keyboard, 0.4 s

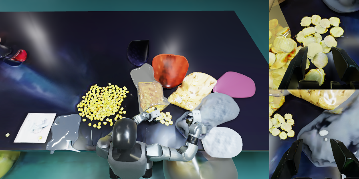R 386 973 345, 0 81 58, 100 1 -2, 49. L 183 1093 408, 77 62 13, 17 0 -99, 43. Camera 1127, -1 85 53, 100 1 0

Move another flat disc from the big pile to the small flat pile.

L> a13 r23 w1 x1
